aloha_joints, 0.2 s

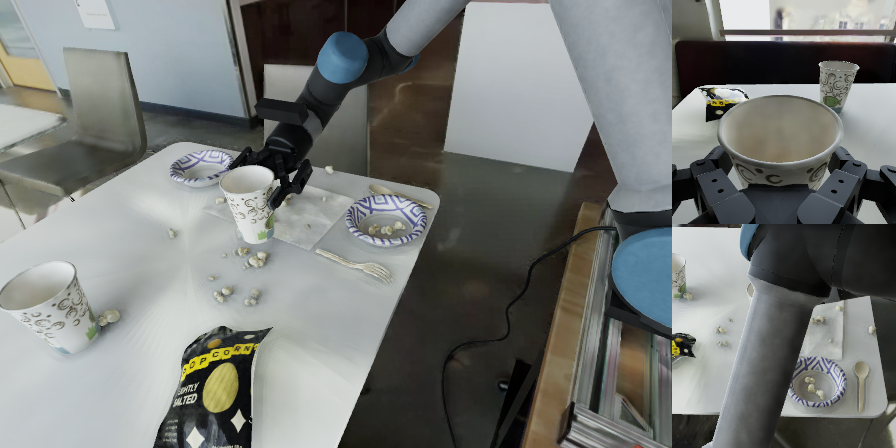R joints -196 -52 96 -84 -29 -144, 596 193 112, -11 94 -31, 99 12 0, 80. Camera 173 535 457, 47 -64 -62, -83 -56 -4
[-3.423, -0.902, 1.668, -1.460, -0.500, -2.507, 0.94]

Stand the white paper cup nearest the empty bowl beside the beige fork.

[-3.476, -1.048, 1.935, -1.527, -0.541, -2.572, 0.94]
